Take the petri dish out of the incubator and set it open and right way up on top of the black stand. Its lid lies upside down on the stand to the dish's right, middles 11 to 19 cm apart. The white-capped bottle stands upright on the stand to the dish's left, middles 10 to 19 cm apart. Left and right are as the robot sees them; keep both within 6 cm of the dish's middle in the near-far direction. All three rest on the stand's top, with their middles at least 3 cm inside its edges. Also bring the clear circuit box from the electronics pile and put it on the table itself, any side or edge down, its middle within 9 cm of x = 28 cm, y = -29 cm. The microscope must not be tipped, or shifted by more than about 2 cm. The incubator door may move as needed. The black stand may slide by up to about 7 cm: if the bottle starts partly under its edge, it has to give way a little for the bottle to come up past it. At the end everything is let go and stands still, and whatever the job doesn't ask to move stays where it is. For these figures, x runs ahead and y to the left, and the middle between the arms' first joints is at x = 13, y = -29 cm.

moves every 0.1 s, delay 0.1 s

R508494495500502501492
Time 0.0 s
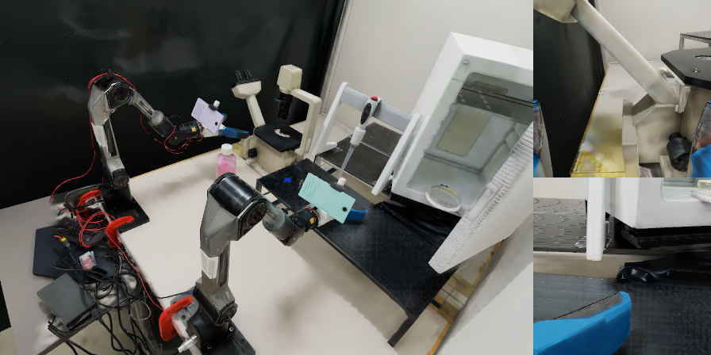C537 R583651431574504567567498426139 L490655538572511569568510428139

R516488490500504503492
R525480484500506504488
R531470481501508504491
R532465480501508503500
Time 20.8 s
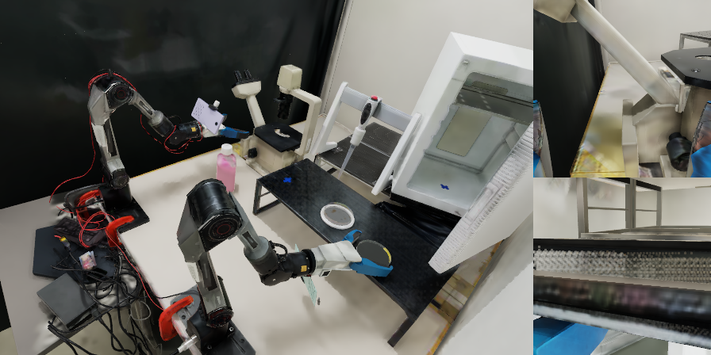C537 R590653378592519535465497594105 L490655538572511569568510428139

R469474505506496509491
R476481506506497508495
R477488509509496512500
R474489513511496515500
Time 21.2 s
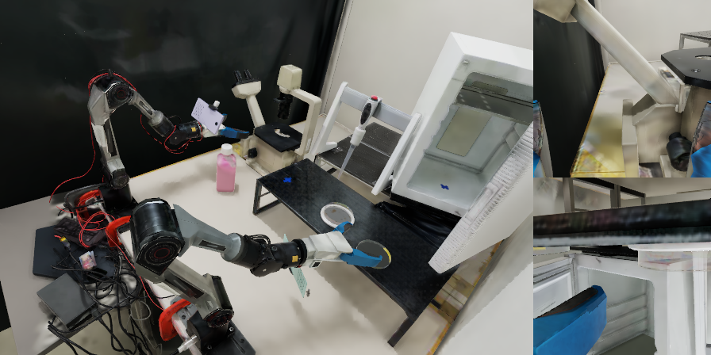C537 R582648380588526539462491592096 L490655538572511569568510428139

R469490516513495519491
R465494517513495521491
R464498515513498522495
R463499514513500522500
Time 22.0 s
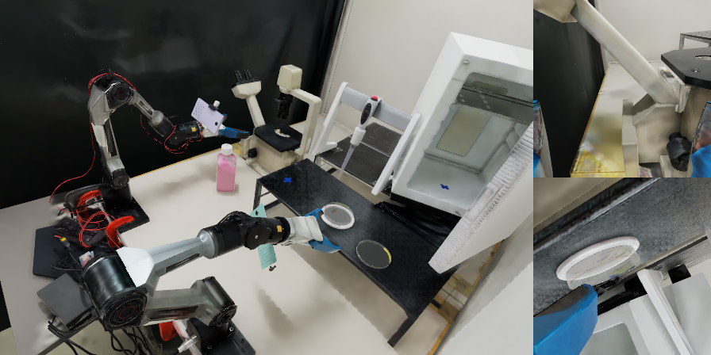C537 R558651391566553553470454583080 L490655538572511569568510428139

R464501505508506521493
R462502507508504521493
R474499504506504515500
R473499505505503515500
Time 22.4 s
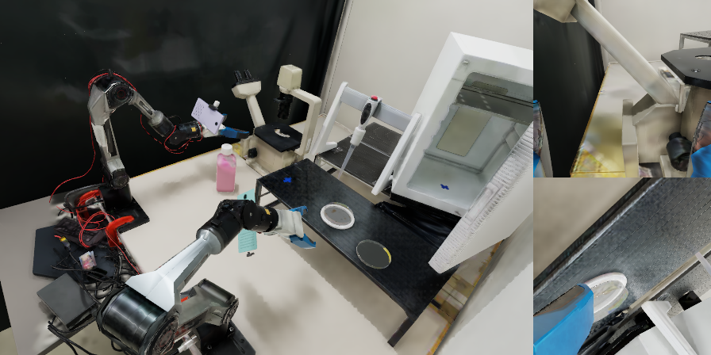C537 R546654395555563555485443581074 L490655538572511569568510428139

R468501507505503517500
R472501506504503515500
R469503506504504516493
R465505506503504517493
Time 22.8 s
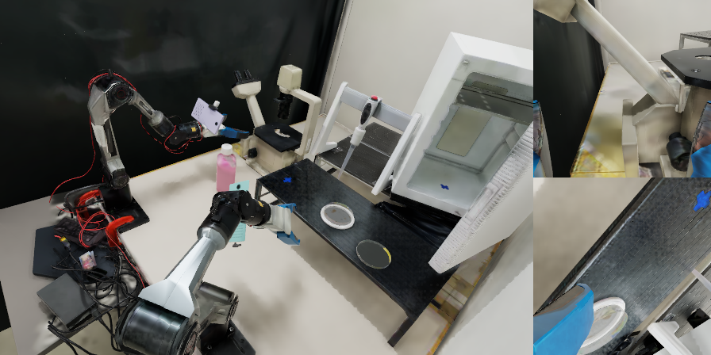C537 R537655397546568557496438578072 L490655538572511569568510428139

R466506506502504516500
R465507505501504517500
R463508505500504517500
R463508505500504516500
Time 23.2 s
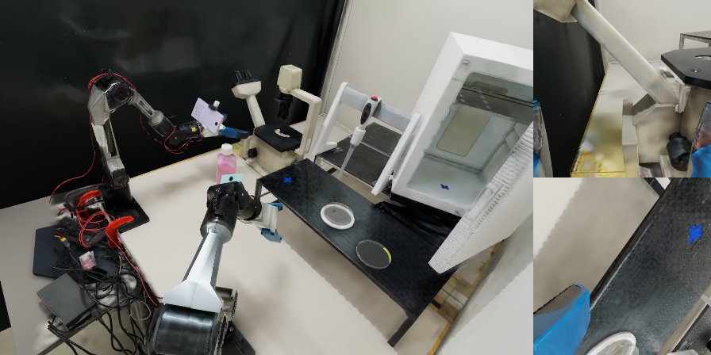C537 R525657400535574557509436577067 L490655538572511569568510428139

R459509504500505516492
R458509503499505516492
R460509502499505515500
R462508501498505514500
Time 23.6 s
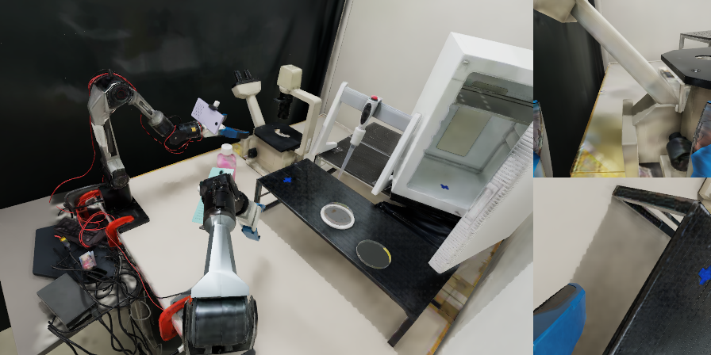C537 R511661403523579557522439576060 L490655538572511569568510428139

R460509500498505514500
R460509499497505514500
R458509497497505513492
R457509496496505513492
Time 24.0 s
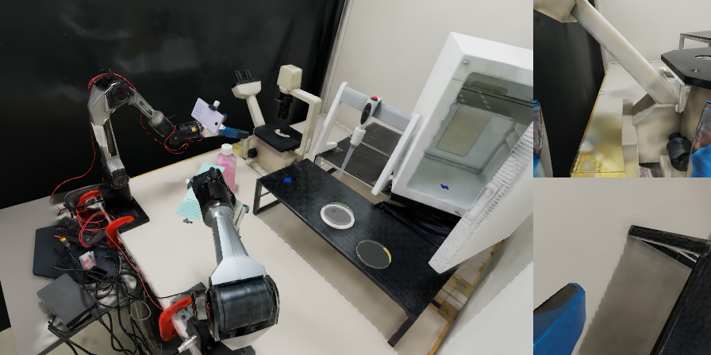C537 R498665404513583555532444577058 L490655538572511569568510428139

R459509495496506512500
R459508494496506511500
R458508493495506511500
R459507492495505510500
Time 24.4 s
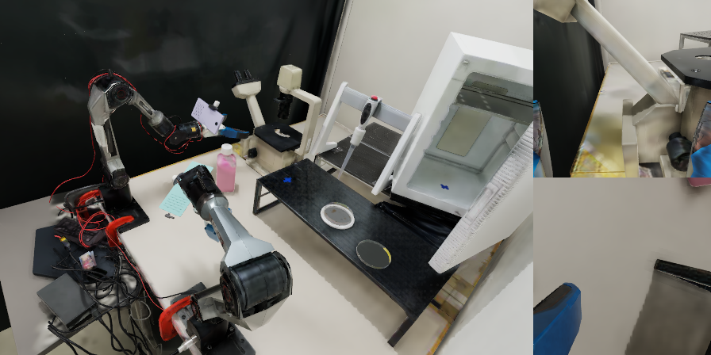C537 R484668404505586552541451577052 L490655538572511569568510428139

R459507491495505509492
R458507490495505509492
R459506490495505509500
R458505490495506509500
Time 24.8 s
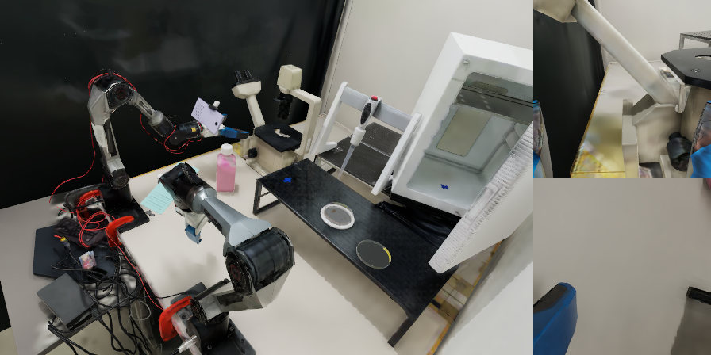C537 R471672402500588547548459578045 L490655538572511569568510428139

R456504490495506509500
R455503491495505509500
R455503491495505508491
R454503490494505508491
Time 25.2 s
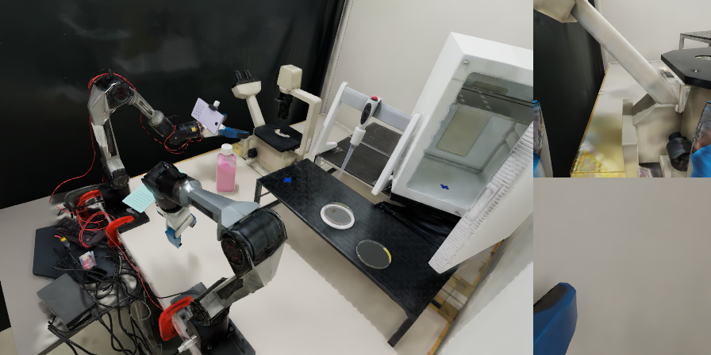C537 R458674399495590542554467577042 L490655538572511569568510428139

R455503490494505507495
R455503489494505507500
R454503489494506507500
R455503489494506507500
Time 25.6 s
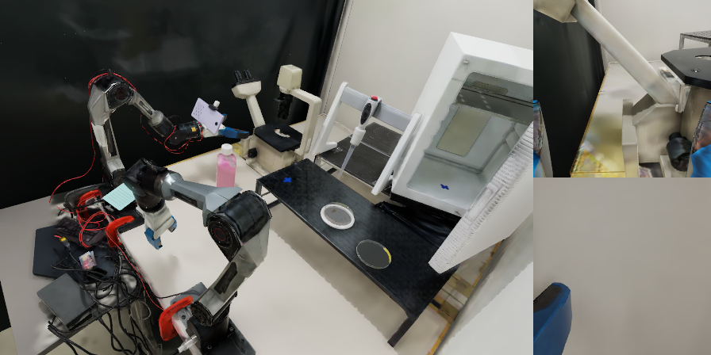C537 R444676397492592538558474577036 L490655538572511569568510428139

R455503489494506506489
R454503488494506506489
R455502488494506506494
R455502488494506505500
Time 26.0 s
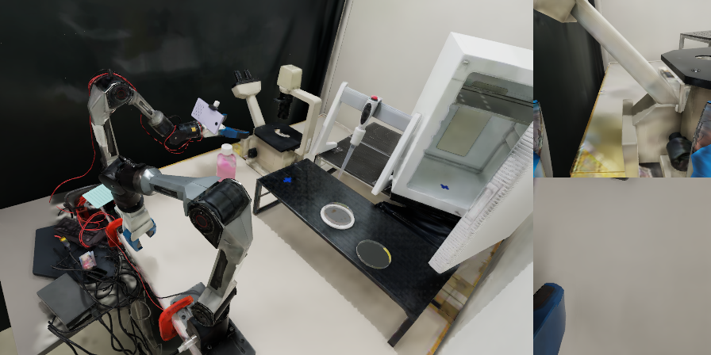C537 R430679394489594533563481575025 L490655538572511569568510428139

R455503488494506505500
R456503488494506505500
R458504487493506504493
R457503487493506504493
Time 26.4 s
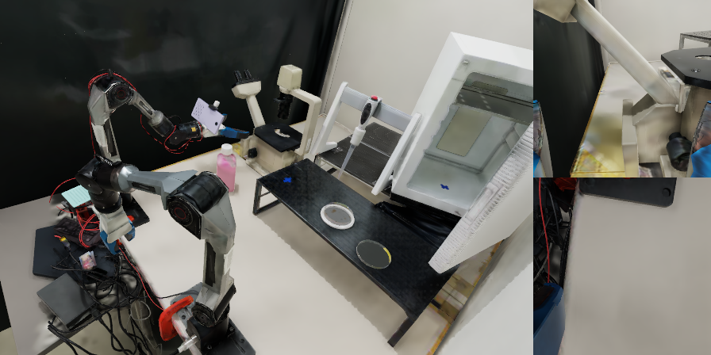C537 R416681392487595529567487573023 L490655538572511569568510428139

R461502487493506504500
R474501488495505502500
R480500489495504502492
R482500490495504501492
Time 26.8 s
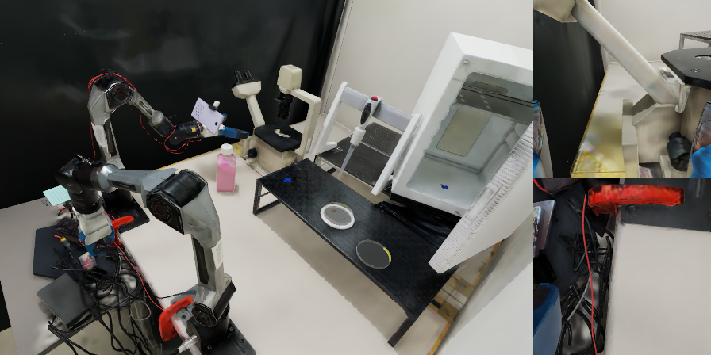C537 R403683390484595526571493570016 L490655538572511569568510428139

R483499491495504501495
R486499491495504501500
R489498491496503501500
R491498492496503501500
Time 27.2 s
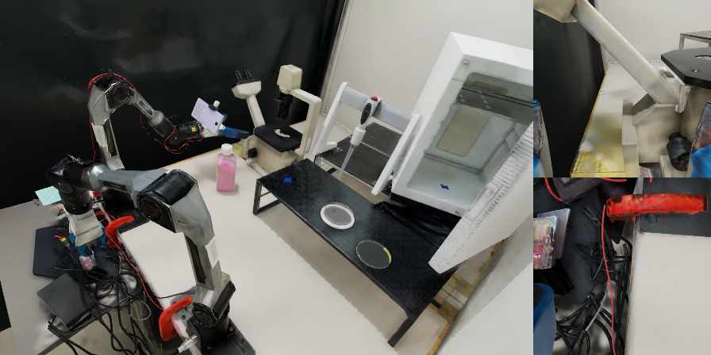C537 R398684388484596523573496569009 L490655538572511569568510428139

R491498492497503500500
R492498492497503500500
R492497492497503500500
R494497493497502500500
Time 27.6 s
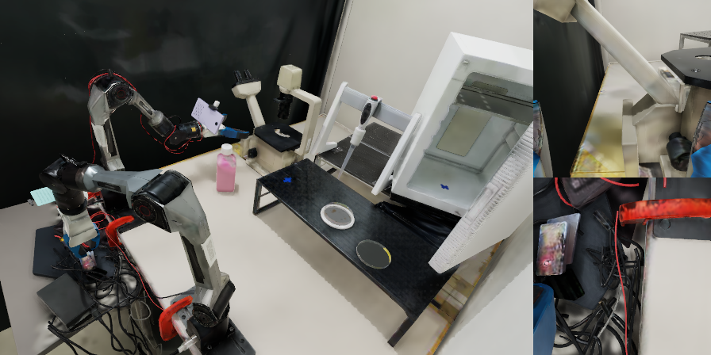C537 R394685387484596522574497568009 L490655538572511569568510428139

R497496494497502500500
R499496494497502500500
R500496494497502500500
R501496495497502500500
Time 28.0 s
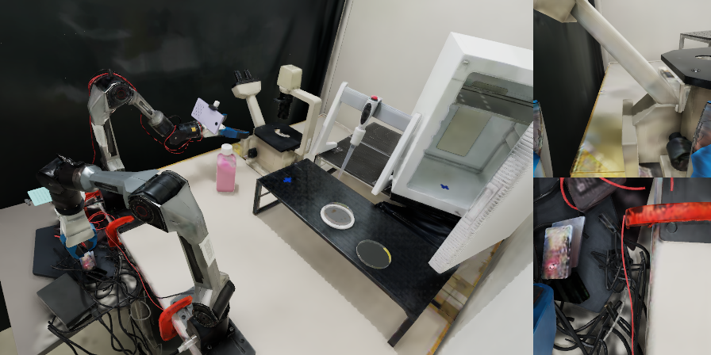C537 R393685387484596522574497567009 L490655538572511569568510428139

R501496495
R501496495
R501496496
R501498497
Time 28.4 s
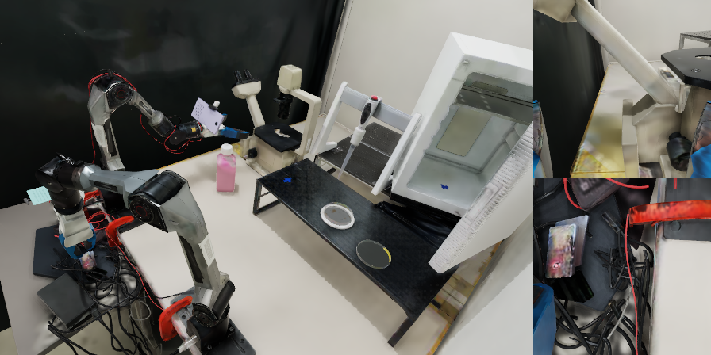C537 R393684386483596521575499567009 L490655538572511569568510428139

R501498499
hold
hold
hold
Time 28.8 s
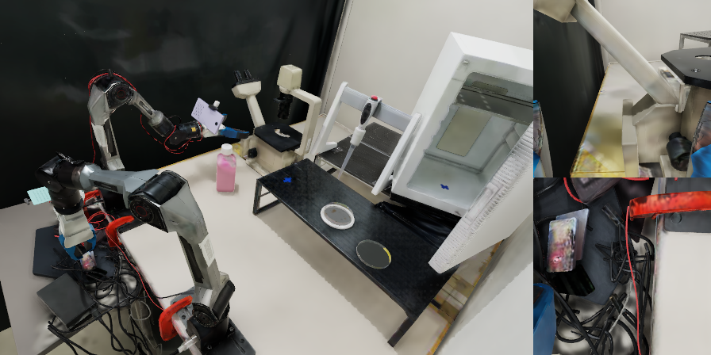C537 R393684386484597519575499566009 L490655538572511569568510428139

hold
R500510504501502501500
R500521507501504501500
R499533510500505501500
R498538513501505500500
R499531513501504500500
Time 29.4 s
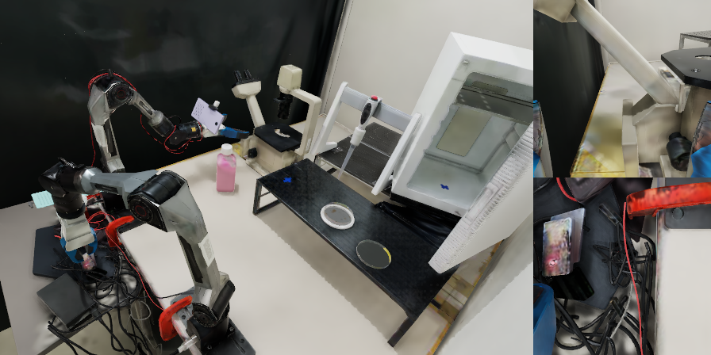C537 R393690386484597519578500563009 L490655538572511569568510428139

R499528511
R498524510
R499519509
R500517508
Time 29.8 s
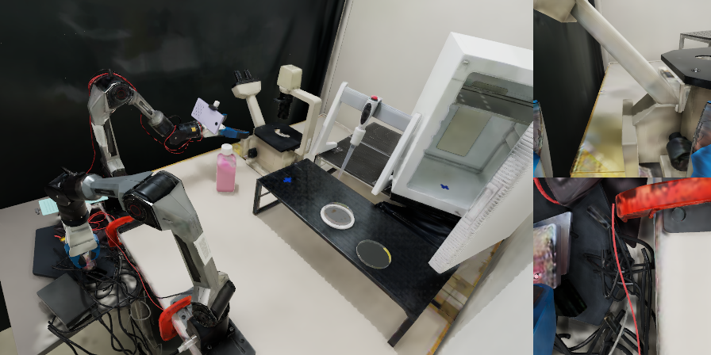C537 R392698388484597519580501560009 L490655538572511569568510428139

R500515507
R501513507
R501512506
R502510506
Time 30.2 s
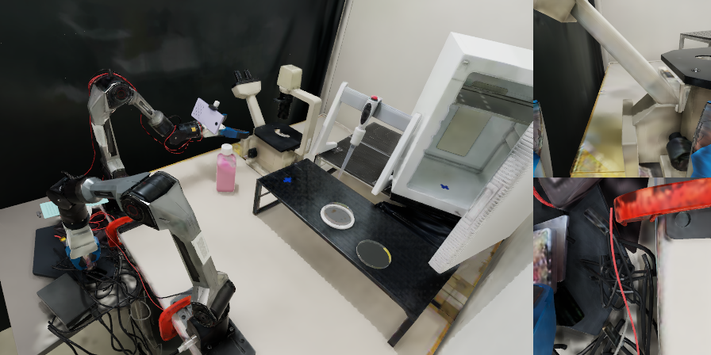C537 R391701389484597520580501560009 L490655538572511569568510428139

R502509505
R502508505501500499534
R502507505501500499534
R503506505502499499521
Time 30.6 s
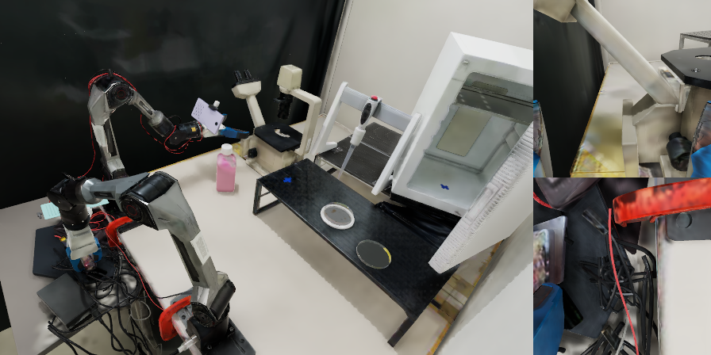C537 R391702389484597519580501560031 L490655538572511569568510428139

R502505505
R502505504
R501504503
R501503502
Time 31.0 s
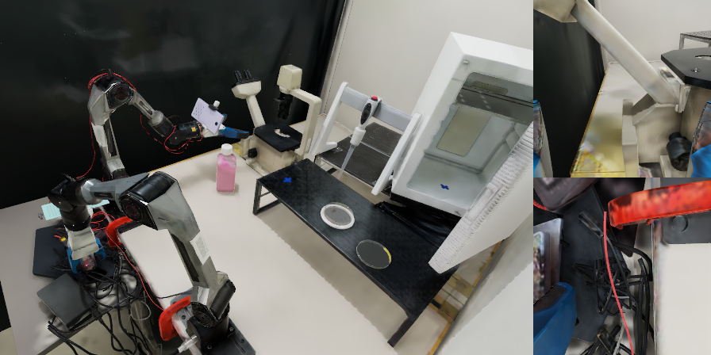C537 R392702390485597521580500561043 L490655538572511569568510428139

R498502499
R496501496
R495500496
R493499495
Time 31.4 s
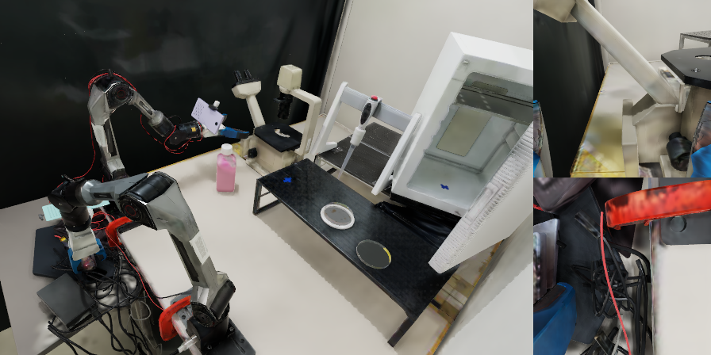C537 R392703390485597521580499560043 L490655538572511569568510428139

R491498494
R491498494
R494497495
R497497496
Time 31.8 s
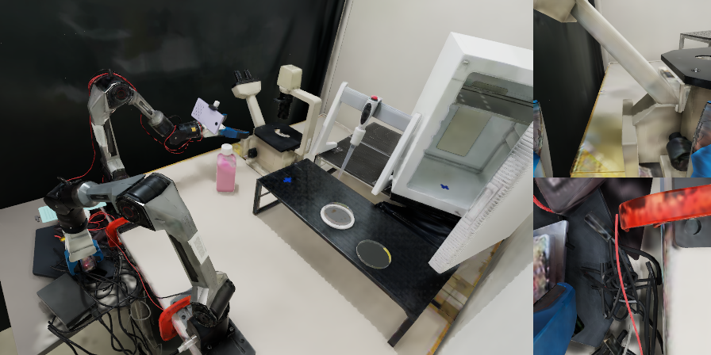C537 R390704389485596521580499560043 L490655538572511569568510428139

R499498497
R499498498
R499498498
R499498498
R499498498
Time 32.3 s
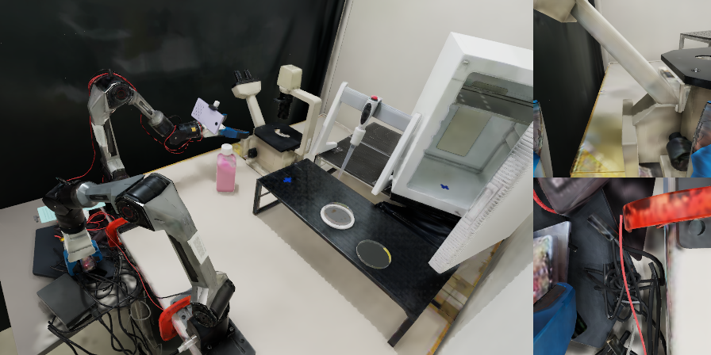C537 R389704389485596521580499560043 L490655538572511569568510428139

R500498498
hold
hold
hold
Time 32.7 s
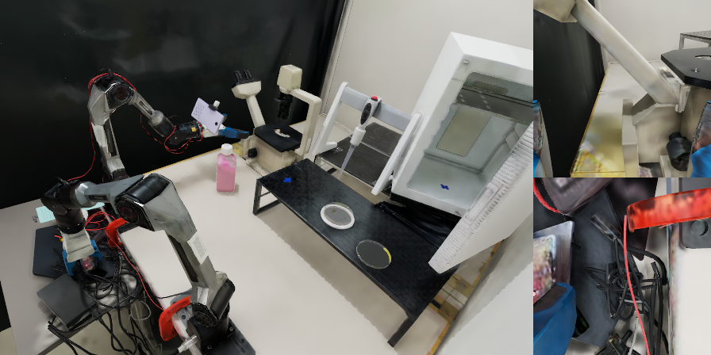C537 R389703389485597521579499561043 L490655538572511569568510428139

R504499504497501499500
R509499509496501497500
R509500513494501496500
R509502516493501495500
R505504514493501496500
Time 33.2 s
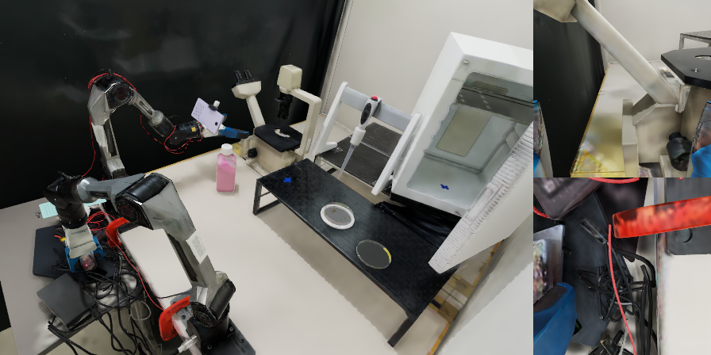C537 R390703392488598518580499560043 L490655538572511569568510428139

R501504511494500497500
R499504507495500498500
R499504505496500499500
R499503502497500500500
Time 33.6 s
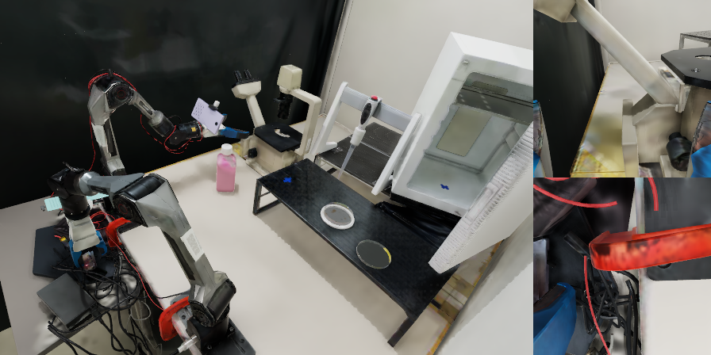C537 R390704396491599513580499560043 L490655538572511569568510428139

R500502502
R497501499
R495501496
R494501494498501500508
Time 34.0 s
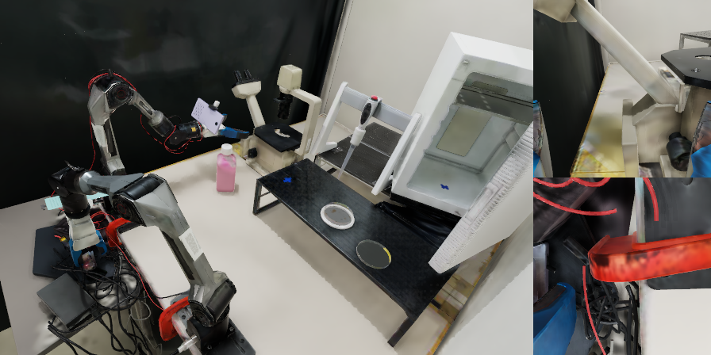C537 R390704396491599512580500560043 L490655538572511569568510428139

R494501493498501500508
R494501492
R492500491
R491500490
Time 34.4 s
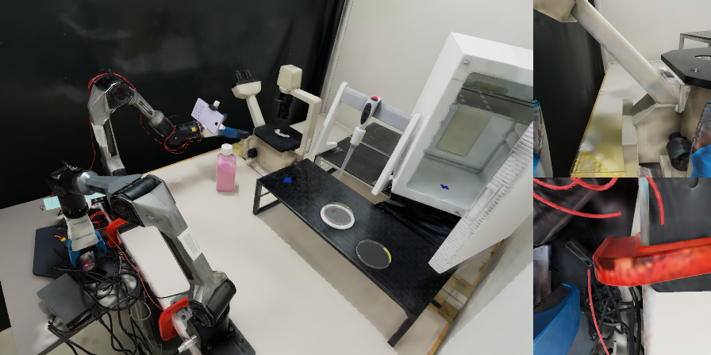C537 R389704396492599512580499560051 L490655538572511569568510428139

R491500490
R492500491
R493500492
R494500492
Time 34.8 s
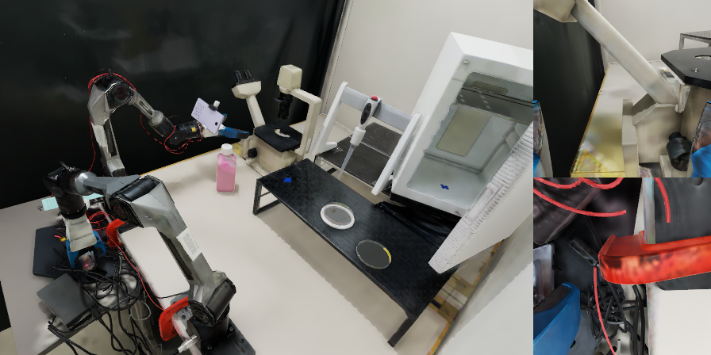C537 R389704396493599512580499559051 L490655538572511569568510428139

R494501492
R494501492
R495500493
R495500494
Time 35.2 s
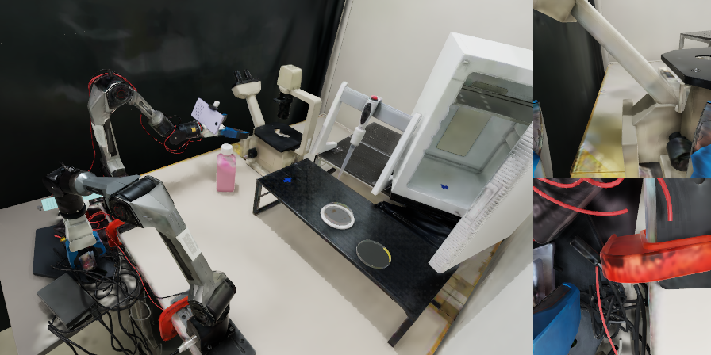C537 R388704395493599512581499559051 L490655538572511569568510428139

R496500494
R496500495
R496500495
R497500496
R495502493
R494504490
R494507489
R495510489500498500500
R496512489
